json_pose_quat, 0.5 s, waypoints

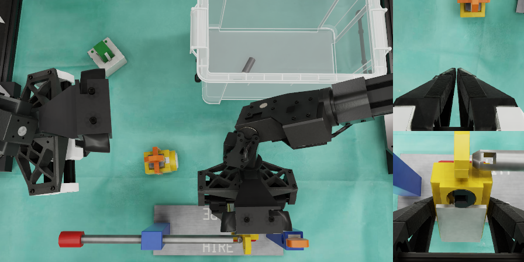R -171 -74 97, -63 -2 -78, -2 100 -1, 44. L -57 161 210, 3 -31 -95, -99 -12 0, 0. Camera -132 2 687, 19 1 -98, 1 -100 -1
{"right": {"position": [-0.171, -0.074, 0.097], "rotation": [0.334, 0.009, -0.942, 0.010], "gripper": 0.044}, "left": {"position": [-0.057, 0.161, 0.210], "rotation": [0.106, 0.738, -0.656, 0.116], "gripper": 0.000}}

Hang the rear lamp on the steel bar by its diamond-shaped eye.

{"right": {"position": [-0.167, -0.049, 0.096], "rotation": [0.333, 0.004, -0.943, 0.010], "gripper": 0.032}}
